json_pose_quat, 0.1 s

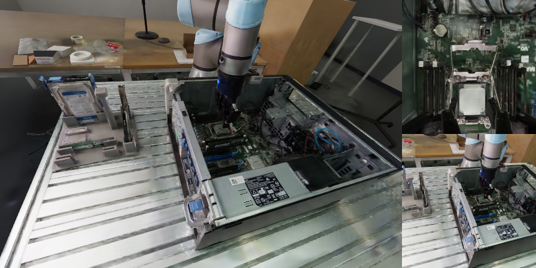R 333 -39 67, 5 6 -100, 100 -1 5, 43. Camera 685 -269 415, -63 28 -72, 29 95 12
{"arm": {"position": [0.333, -0.039, 0.067], "rotation": [0.003, -0.710, -0.703, -0.037], "gripper": 0.043}}

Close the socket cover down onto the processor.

{"arm": {"position": [0.334, -0.039, 0.086], "rotation": [0.003, -0.710, -0.703, -0.038]}}
